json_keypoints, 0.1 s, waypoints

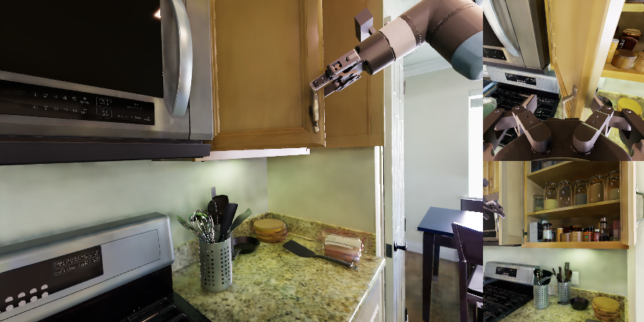R 415 99 642, 87 22 -44, 24 -97 1, 85. Camera 183 622 493, 69 -72 -4, -72 -69 -4
{"arm": {"points": [310.0, 73.0, 694.3, 401.9, 149.7, 641.3, 427.5, 48.0, 642.0]}}

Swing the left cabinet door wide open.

{"arm": {"points": [281.2, 148.3, 695.2, 380.0, 217.9, 644.8, 397.3, 114.4, 645.0]}}
